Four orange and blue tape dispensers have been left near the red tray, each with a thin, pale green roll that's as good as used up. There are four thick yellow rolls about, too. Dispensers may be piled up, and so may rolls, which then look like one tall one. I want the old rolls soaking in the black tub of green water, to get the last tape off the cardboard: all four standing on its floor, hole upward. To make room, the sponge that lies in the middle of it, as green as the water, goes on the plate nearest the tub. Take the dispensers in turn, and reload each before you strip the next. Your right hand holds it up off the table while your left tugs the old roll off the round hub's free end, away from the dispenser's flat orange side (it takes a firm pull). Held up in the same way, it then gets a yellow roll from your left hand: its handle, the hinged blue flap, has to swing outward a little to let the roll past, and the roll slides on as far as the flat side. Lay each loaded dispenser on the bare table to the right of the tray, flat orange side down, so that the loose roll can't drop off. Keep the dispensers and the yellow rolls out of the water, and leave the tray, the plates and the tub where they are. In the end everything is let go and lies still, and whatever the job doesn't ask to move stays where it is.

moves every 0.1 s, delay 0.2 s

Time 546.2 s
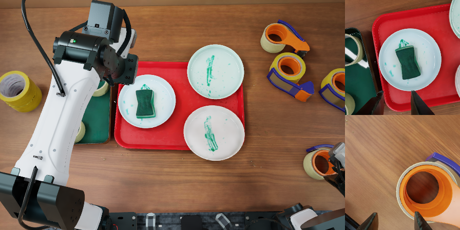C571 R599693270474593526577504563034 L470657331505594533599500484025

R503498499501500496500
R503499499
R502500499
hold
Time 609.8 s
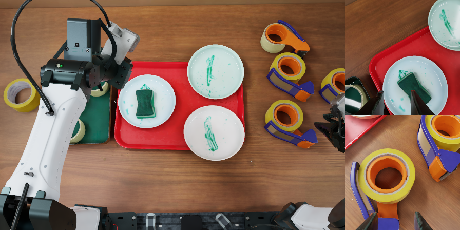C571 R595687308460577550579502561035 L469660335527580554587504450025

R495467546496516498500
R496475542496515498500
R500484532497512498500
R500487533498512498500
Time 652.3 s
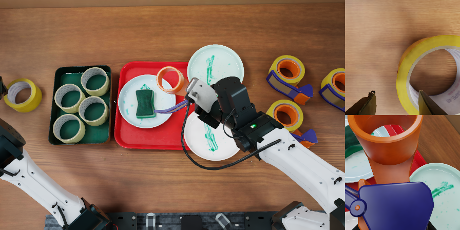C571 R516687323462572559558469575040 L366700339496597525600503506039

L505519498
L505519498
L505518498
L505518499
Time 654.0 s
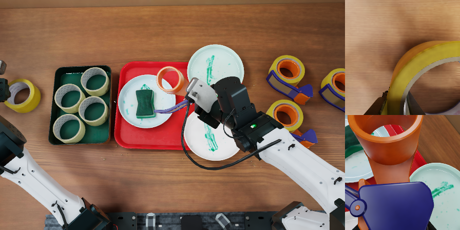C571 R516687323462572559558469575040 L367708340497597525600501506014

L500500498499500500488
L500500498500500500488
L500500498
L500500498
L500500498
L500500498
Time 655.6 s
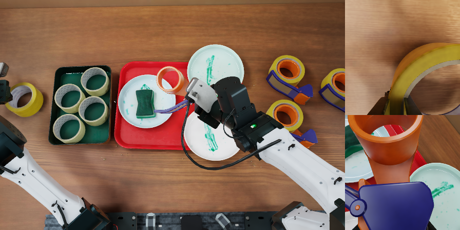C571 R516687323462572559558469575039 L370706337502598518600497506012

L519433531509505511490
L522427529511505512490
L527423529510505513490
L516432520509503511490
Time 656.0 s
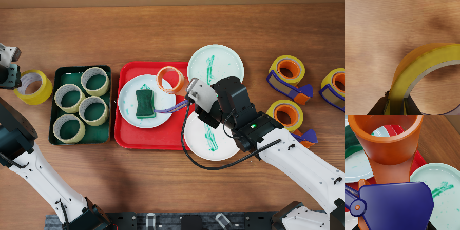C571 R516687323462572559558469575039 L381697345500599517600501497012

L525429525511504512490
L533427524512505512490
L523435517511503510490
L531430520512505511490
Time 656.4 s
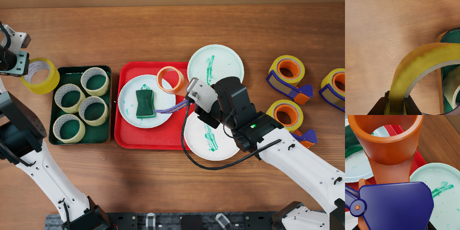C571 R516687323462572559558469575039 L391687350496598517599506491012

L537428519512505511490
L538429515513505511490
L540431515514505510490
L536434511514504509490
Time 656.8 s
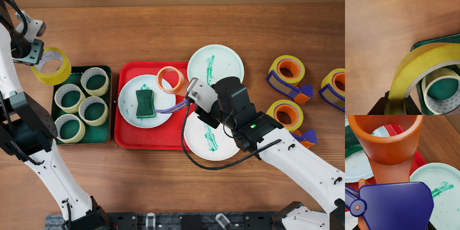C571 R516687323462572559558469575039 L403678354491598519598512483012

L522444506512502508490
L521447505512502508490
L525446503512503508490
L533442503513504508490
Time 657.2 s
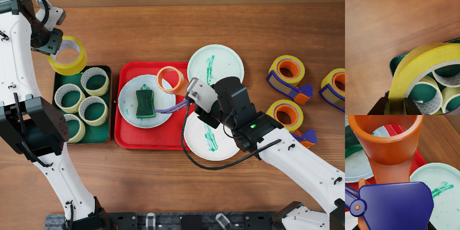C571 R516687323462572559558469575039 L416671357489596524596517477012

L528446501512503506490
L528450499512503506490
L528452497512502506490
L533451496513503506490
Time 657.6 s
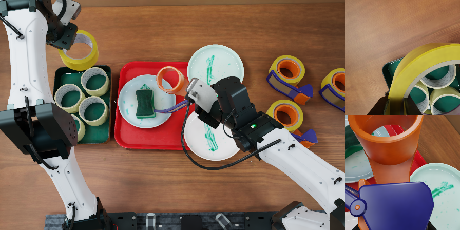C571 R516687323462571559558469575039 L427665358486595529593522472012

L527454497513503505490
L528457495513503505490
L528459493513503505490
L534459491513503505490
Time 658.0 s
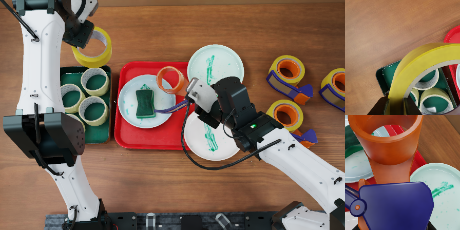C571 R516687323462571559558469575039 L438660357485593534591527467012

L527461493512502504490
L527462491513502503490
L527464489513502503490
L533464485514504503490
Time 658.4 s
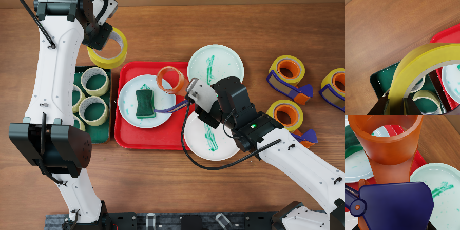C571 R516687323462571559558469575039 L449657355484591539588531463012

L526463488513503502490
L525465486513502502490
L525468485514502502490
L531471482515503502490
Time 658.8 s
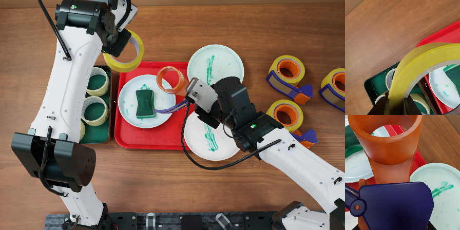C571 R516687323462571559558469575039 L460655351485588545584535459012

L524470485513502501490
L522471483513502500490
L522474482514502499490
L528476477515503499490
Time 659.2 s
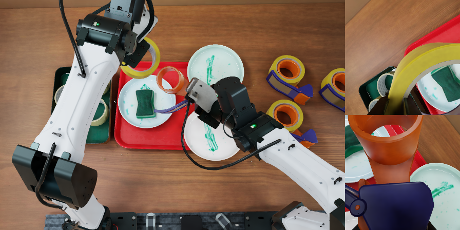C571 R516687323462571559558469575039 L471655345486585551581539456012

L521474482513502499490
L518477481513502499490
L516481482514501498490
L517484480514502498490
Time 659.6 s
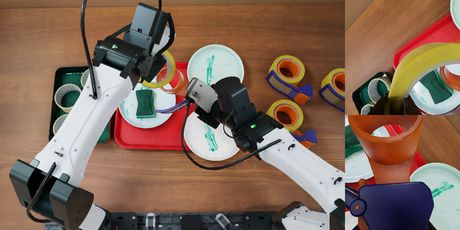C571 R516687323462571559558469575039 L480657338490581557578542453012

L516481483513502497490
L508478489511500498490
L503480495510499497490
L501483498510498497490
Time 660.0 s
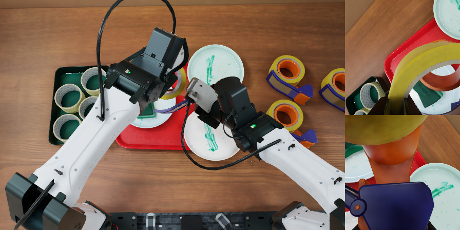C571 R516687323462571559558469575039 L487660331494578562575545452012

L500485499510498497490
L501483499509499497490
L501481500509499497490
L501480500509499497490
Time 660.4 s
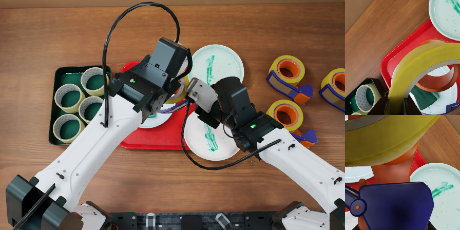C571 R516687323462571559558469575039 L489664330495577564575545452012

L501480500510499497490
L500480500509499497490
L500478500508499497490
L500477501507499497490
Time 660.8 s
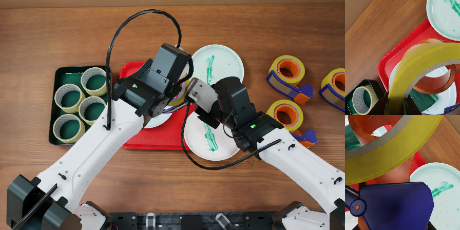C571 R516687324462572559558469575039 L489666329495575565575546452012

L500477501507499497490
L500477501507499497490
L500477501507499497490
L500479501507499498490
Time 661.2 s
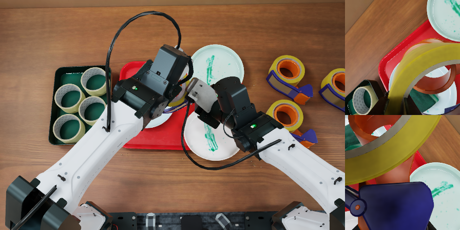C571 R516687324462572559558469575039 L489666329495575566575546453012

L499484502505499498490
L499491502503499499490
L499495502
L500496502
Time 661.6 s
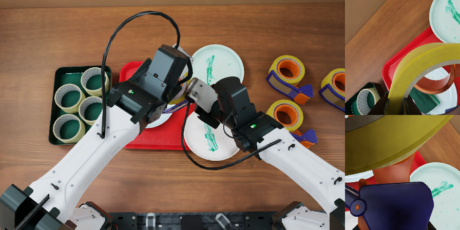C571 R516687324462572559558469575039 L489662329497572570576547455012

L500497502
L500497502
L500497502
L500497501
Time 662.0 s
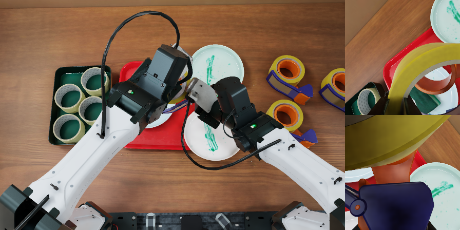C571 R516687324462572559558469575039 L489662329497571570576547456012

L500497501
L500497501
L500497501
L501498501
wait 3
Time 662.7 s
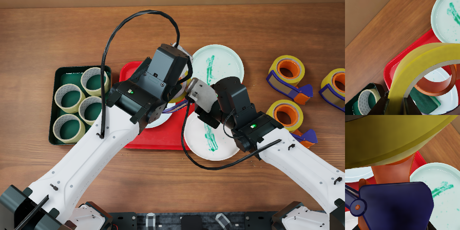C571 R516687323462572559558469575039 L490661329497571571576547456012

L501504502501500499490
L502508504501501498490
L501511503500501498490
L500518499498502500490
L498523498496502501490
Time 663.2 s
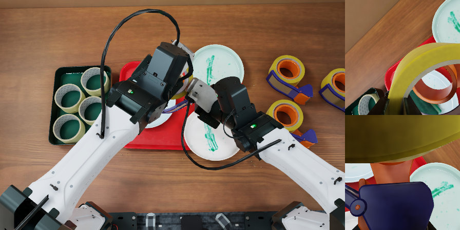C571 R516687323462572559558469575039 L491659331499568574578547458012

L497524498495502502490
L496525499495501502490
L496526500495501502490
L496527499495501503490
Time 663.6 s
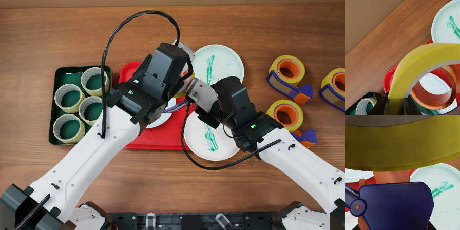C571 R516687323462572559558469575039 L492660332501567575579546458012

L496526498494502503490
L496525497494502504490
L496524497494502504490
L496524497494501504490
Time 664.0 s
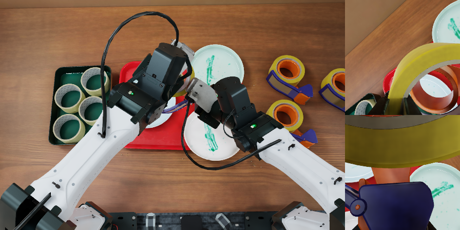C571 R516687323462572559558469575039 L492661333501566575579546459012

L497524497494501503490
L497521497495501503490
L499515499496501502490
L500508500
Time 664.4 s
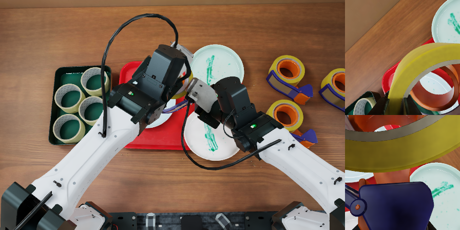C571 R516687323462572559558469575039 L491664332500568574578546458012

L500503500
hold
hold
hold
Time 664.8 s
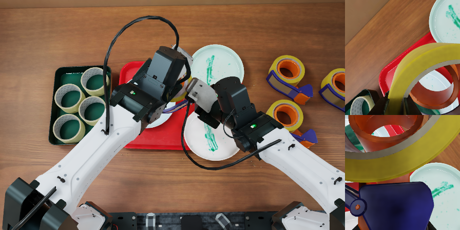C571 R516687323462572559558469575039 L490666332500570572577546456012

L498501502
L496502504500500501490
L495502505
L495503505
L497503505
L498504504
L497505504
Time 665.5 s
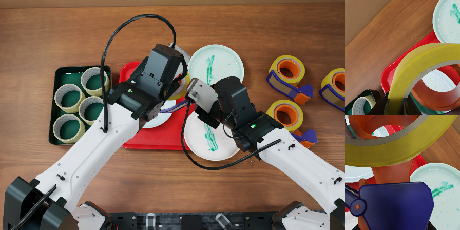C571 R516687323462571559558469575039 L489667334500570572577546456012

L497505503
L497505503
L497505503
L496505505498500499490
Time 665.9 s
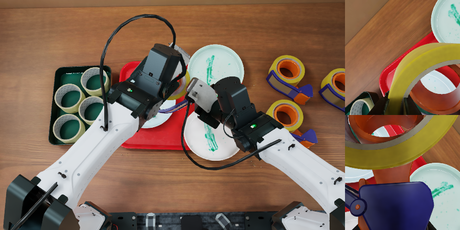C571 R516687324462571559558469575039 L489668334501570571577545455012

L494505506495501496490
L494504507493503493490
L494503508492504492490
L495502509492504492490
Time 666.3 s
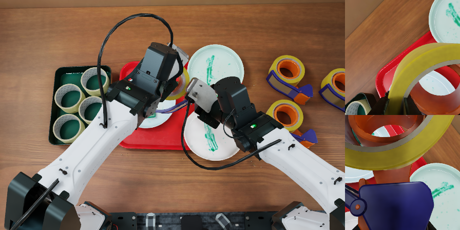C571 R515687323462571558558469576039 L489670335505572569578541452012

R501500502 L495501509492505492490
R501500502 L496501509492505492490
L497501509492505492490
L498503509493505492490
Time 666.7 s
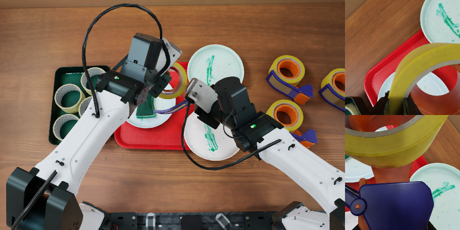C571 R515687323461572558558470576039 L487671337515578561579527445012

L499503508494505493490
L500500506496504495490
L501499506497504496490
L502500505498503497490
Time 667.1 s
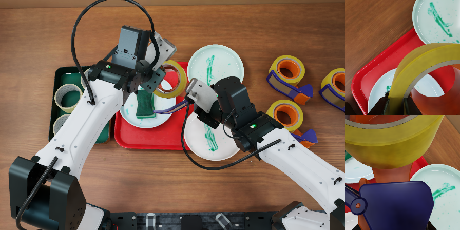C571 R515687323461571558557470576039 L486673339525581553579515440012

L502501506498503497490
L502500505499502498490
L502497504
L502496503
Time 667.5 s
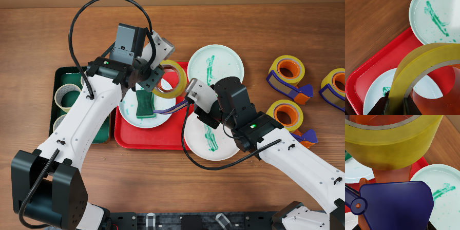C571 R515687323461571558557470576039 L485674339528582549578510438012

L501496503
L502496503
L502496503
L501496503
L500496502
L500496502
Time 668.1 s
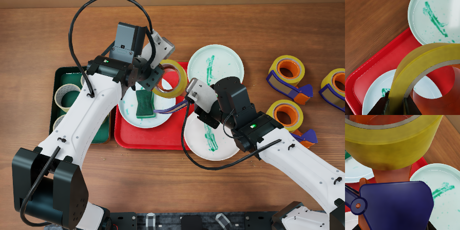C571 R515687323461571558558469576039 L486674340529582549578509438012

L500497501
L500497501
L500498501
L500498501
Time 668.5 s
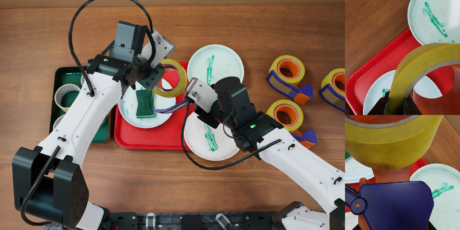C571 R515687324461571559558469576039 L486674340530582549577509437012

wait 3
L501502501499500500490
L501505502498500500490
L501508502496501500490
L501510502496501500490
L501508501
L501506500
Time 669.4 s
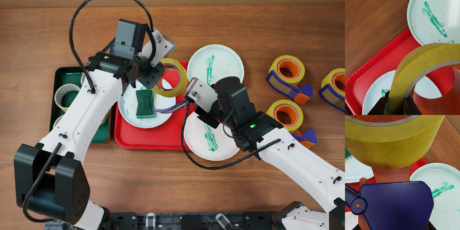C571 R515687324462572559558469575039 L486675341530583547577508437012

R500498499 L500505500
R500498499 L500505500
R500498499 L500505500499500501515
R499498499 L500505499499500501515
R499498499 L499504499499500501511
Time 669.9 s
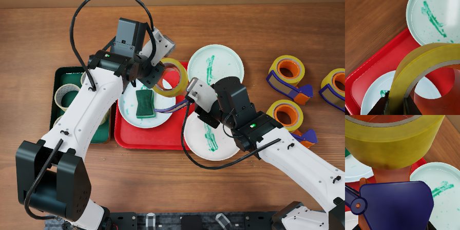C571 R516687324462572559558469575039 L486675341531583546577507436013

R499496500 L500504499
R498495501 L500504499
R498496501 L500504499
R498496501 L500502499
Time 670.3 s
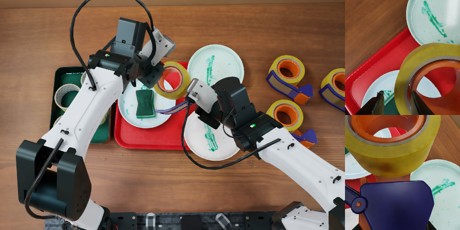C571 R516688323463573558558469575039 L486675341531584546577507436025

R498496500 L500502499
R499497500 L498492496
R499497500 L496483493
R499498500 L493473493
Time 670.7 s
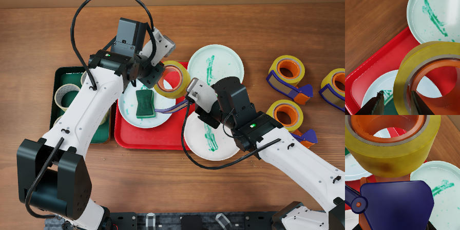C571 R516688324463572558558469575039 L486676341530584545577507436025

R499498500 L490466495503500499500
R500498500 L480462495506500498500
L473458496508500498500
R510488503498502500490 L468458495508501497500
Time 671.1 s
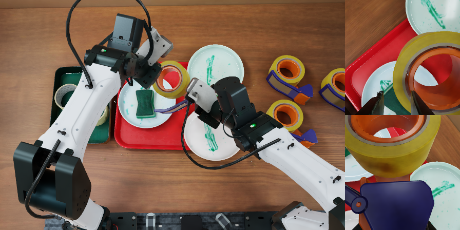C571 R516687324462572558558469576039 L483673339528587541577505437025

R520478507495505500490 L468461495508502497500
R524470511496506500490 L472466494507503497500
R524462516498507502490 L485473495506503497500
R527463514496508502490 L498479496506504497500
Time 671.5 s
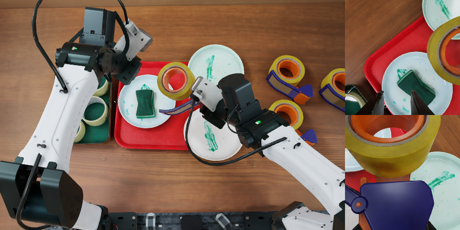C571 R520686323466576555560473575039 L471665339526585545579508439025

R530468513494508502490 L505483495505504497500
R521477511497506502490 L505485495504503497500
R521479509496506502490 L504485495504502497500
R526481506493507502490 L504485495504502497500
